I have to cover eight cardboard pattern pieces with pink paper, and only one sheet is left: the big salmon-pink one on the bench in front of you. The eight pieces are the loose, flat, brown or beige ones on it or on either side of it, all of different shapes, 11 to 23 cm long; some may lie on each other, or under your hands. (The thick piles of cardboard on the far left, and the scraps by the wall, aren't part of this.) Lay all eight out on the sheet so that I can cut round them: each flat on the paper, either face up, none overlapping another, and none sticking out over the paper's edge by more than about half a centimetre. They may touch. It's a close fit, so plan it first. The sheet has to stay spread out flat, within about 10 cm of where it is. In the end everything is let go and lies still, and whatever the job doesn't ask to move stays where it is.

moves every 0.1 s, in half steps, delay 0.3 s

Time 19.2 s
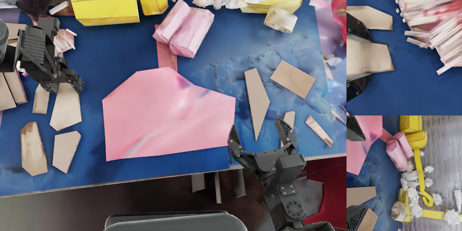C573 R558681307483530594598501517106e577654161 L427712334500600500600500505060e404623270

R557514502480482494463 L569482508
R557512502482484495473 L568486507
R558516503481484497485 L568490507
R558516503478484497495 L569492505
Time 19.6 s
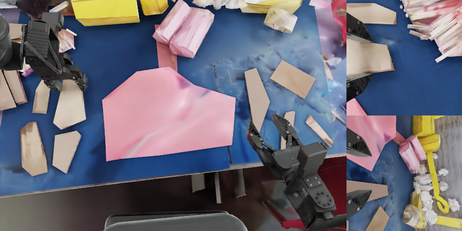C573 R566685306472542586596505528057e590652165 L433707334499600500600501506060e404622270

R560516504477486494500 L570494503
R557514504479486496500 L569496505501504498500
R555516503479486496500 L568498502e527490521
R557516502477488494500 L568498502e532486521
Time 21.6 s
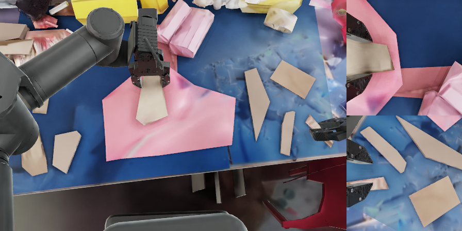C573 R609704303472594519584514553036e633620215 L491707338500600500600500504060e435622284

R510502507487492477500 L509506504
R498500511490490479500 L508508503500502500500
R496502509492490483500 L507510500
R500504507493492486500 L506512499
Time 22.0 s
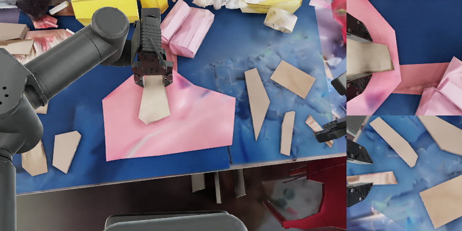C573 R614706302488599506583507555036e632617226 L492707338500600500600500504060e438621284

R501504503497496491500 L503508499
R496502502
hold
hold
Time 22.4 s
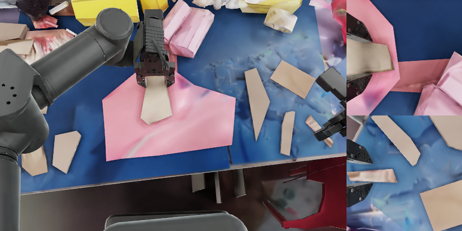C573 R614707303500600500580500560036e630621233 L494709339500600500600500503060e440622284

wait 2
R504502498 L500504500
R507504493 L500506500
R508504491 L499506497
R505508496 L499506497
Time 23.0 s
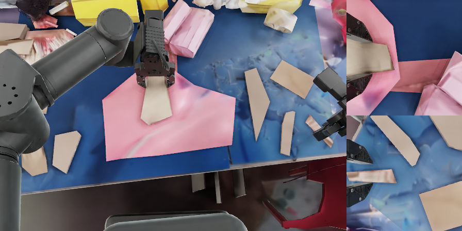C573 R614707303500600500580500560036e629622234 L494710339500600500600500503060e440622284

R501514498 L499508497
R501518498 L498510499
R501518498e499494504 L498510499
R503510499e502492504 L501506498
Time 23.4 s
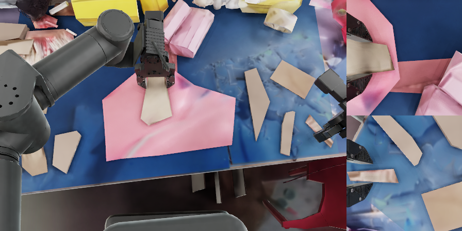C573 R615708302500600500580499560036e630621233 L494711338500600500600500503060e440622284

R506500502 L501502498
hold
hold
hold
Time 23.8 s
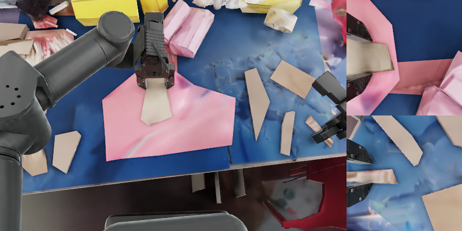C573 R615711302500600500580500560036e630621233 L494712338500600500600500503060e440623284

hold
R503502499499500502477 L498500499500500500514
R501504498499500502477 L500500500500500500513
R501504498500500500482 L500500500500500500510
R501506496498500499493
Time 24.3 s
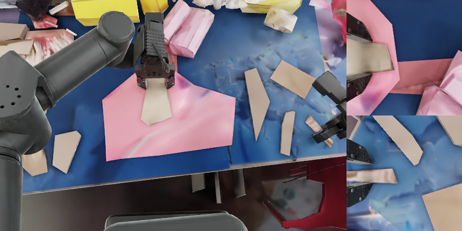C573 R615711302500600500580500560034e630621233 L494712338500600500600500503061e441623284

R501506496498498499494
R501506496498498499494
R501506496
R501506496
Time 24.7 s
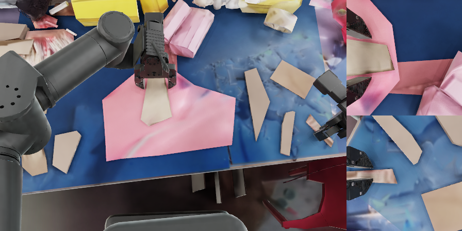C573 R615710303500600500580500560021e630621233 L494712338500600500600500503072e440623284

R501506496
R501506496
R501506496
R501506496
R501506496
R501506496
R501482496 L500488500
R501460496 L500478500
R480460508502496501490 L478470490
R458474520502494501490 L456470480500496500500
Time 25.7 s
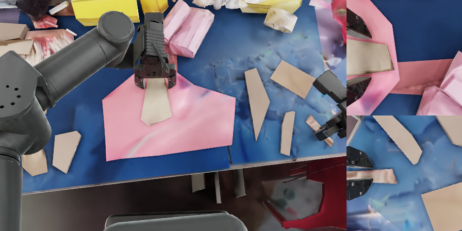C573 R615710302500600500580500560021e630621234 L494712338500600500600500503072e439623284

R443486520500490500504 L438478473
R441486523502488501500 L443482469501496498500
R448484528503488499500 L440486467
R449488526502488501500 L441492466500496500500
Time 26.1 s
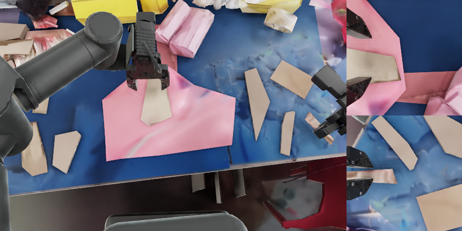C573 R610705303500600499578500562020e629619236 L487707335499600500600501504072e431622283

R449492526500488500500 L441494466
R447494525500490500490 L441496466500496500500e436482469
R447494525501490498504 L438496466e437480468
R449492526503490499500 L437496468500496500500
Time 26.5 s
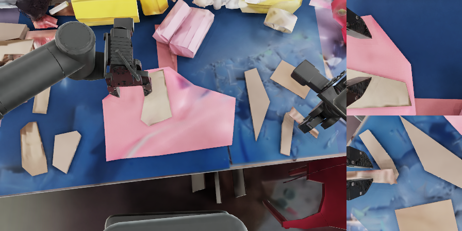C573 R599703307500600499573500568021e627617244 L475705329499600500600501507072e415620277

R448494523502488501500 L437496468
R447496522500488500490 L437496468501496498500
R446498519500488500490 L438498466
R447496522500490500504 L438500466500496500500
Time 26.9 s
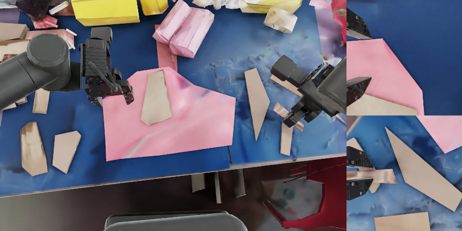C573 R589702312500600500568500574021e622615252 L463705322500600500600500509072e403618271

R448498523500490500500 L440500467
R447498522500488500500 L438500466500496500500
R447500522500488500500 L440500464
R448500520500490500500 L440500464500496500500
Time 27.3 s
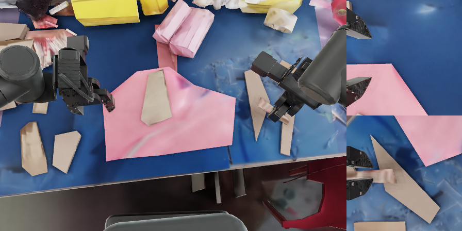C573 R578702316500600500562500579020e617614260 L450704315500600500599500512072e393616262

R446500519500490500500e466478537 L440500464
R446498519500490500500e464474536 L437500465500496500500
R451496527500488500500 L437502465500496500500
R447498525502488501490 L437502465498496499500
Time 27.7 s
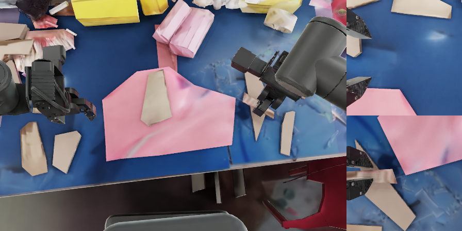C573 R568702319500600500556500583021e610614267 L437704309500600501599500515072e385614252

R448500520500490500504 L440502464498496499500
R445502521500490500500e457478532 L438502466
R447502522502488501500e457472529 L441502466500496500500
R461500522501490498500 L448504470
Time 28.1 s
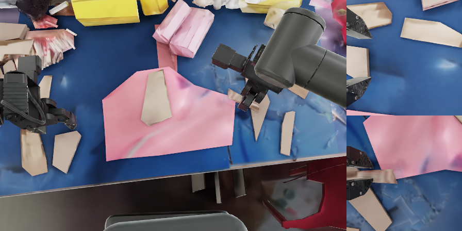C573 R557702324500600499549500587020e603610274 L425704302500600500598500517072e379612242

R471500514501494498490 L462504477499496502500
R471504512500494500490 L469504482
R472506510499492502504e474482514 L474506485
R477504509500492500500e478476512 L477506487500498500500
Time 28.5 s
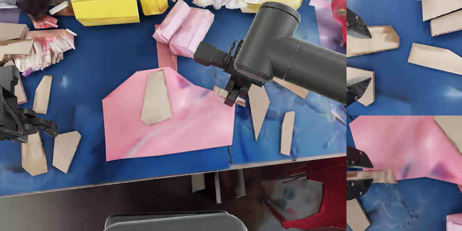C573 R548703327501600500543500590021e595607279 L414705296500600500598500520072e376610234

R489502509501492498500 L485506490500496500500
R490504508500492500490 L488506492
R491506503500490500490 L492506494500496500500
R492506504500490500504 L492506494500494500500
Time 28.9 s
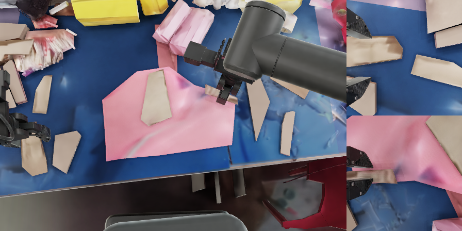C573 R543704329500600499539501592021e591605281 L409706294500600500598500521072e375609231

R491506503500488500500 L492508494
R491508503500488500490e491482503 L492510494500496500500
R492510502500490500490e492486504 L493510496
R496508502500492500504 L495512497500496500500
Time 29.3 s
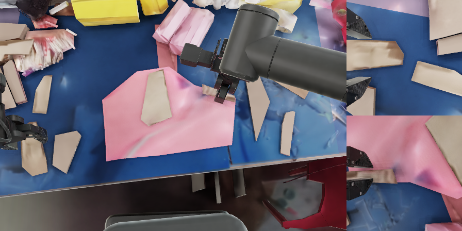C573 R541705330500600500532500595021e589603282 L407707293499600500597500524072e375609229

R499506502 L497508498
L497504498
R498500499500500500490
hold
